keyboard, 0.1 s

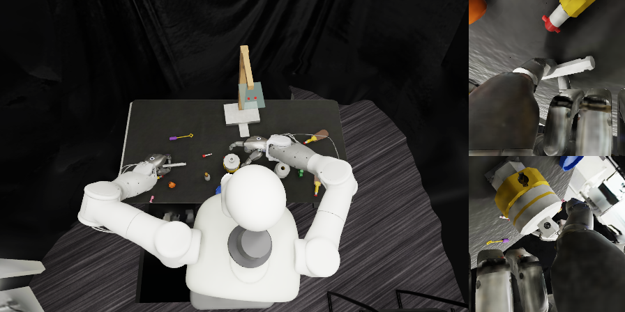R 31 1170 425, -60 71 -38, 53 -1 -85, 91, tips -55 -50 201, -53 -156 200, -17 -80 100, 3 -81 93, 21 -87 83. L -326 1266 415, 26 96 6, -15 -2 99, 11, tips -30 93 193, -31 112 195, -13 80 100, 8 81 93, 26 87 83. Camera 1275, 1 94 35, 100 -1 0

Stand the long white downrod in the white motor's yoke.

R> z2 L> a1 r7 x11
